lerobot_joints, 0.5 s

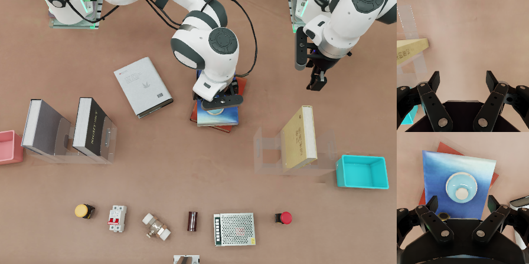R joints 41 51 19 -67 -15 115 50, 443 86 116, -1 0 -100, 16 -99 0, 88. L joints -14 -15 -4 -148 0 133 76, 400 390 205, -1 1 -100, -100 9 1, 78. Camera 868 37 1045, -31 -1 -95, -2 100 0
{"right_j1.pos": 41.4, "right_j2.pos": 51.2, "right_j3.pos": 18.5, "right_j4.pos": -67.4, "right_j5.pos": -14.8, "right_j6.pos": 115.3, "right_j7.pos": 50.4, "right_grip.pos": 99, "left_j1.pos": -14.4, "left_j2.pos": -15.1, "left_j3.pos": -3.9, "left_j4.pos": -147.7, "left_j5.pos": -0.3, "left_j6.pos": 132.6, "left_j7.pos": 75.7, "left_grip.pos": 88}

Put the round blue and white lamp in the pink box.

{"right_j1.pos": 41.9, "right_j2.pos": 51.9, "right_j3.pos": 18.3, "right_j4.pos": -66.0, "right_j5.pos": -15.4, "right_j6.pos": 115.1, "right_j7.pos": 51.0, "right_grip.pos": 99, "left_j1.pos": -14.6, "left_j2.pos": -15.9, "left_j3.pos": -3.7, "left_j4.pos": -148.1, "left_j5.pos": -0.6, "left_j6.pos": 132.6, "left_j7.pos": 75.8, "left_grip.pos": 88}
